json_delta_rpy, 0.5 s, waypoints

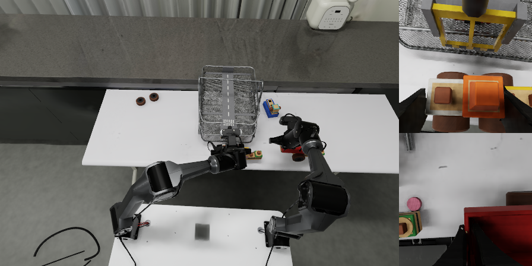R 325 -331 127, 26 0 -97, 0 -100 0, 4. L 300 -98 122, 58 4 -81, 8 -100 1, 63. Camera -130 -2 938, 52 3 -85, 5 -100 -1

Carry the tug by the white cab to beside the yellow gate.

{"right": {"position": {"x": 0.0, "y": -0.3, "z": -0.2}, "rotation": {"roll": 0.0, "pitch": 0.0, "yaw": 0.6}, "grip": 0.00}, "left": {"position": {"x": 17.9, "y": 0.9, "z": -4.9}, "rotation": {"roll": 0.7, "pitch": -1.7, "yaw": -0.9}, "grip": 0.49}}
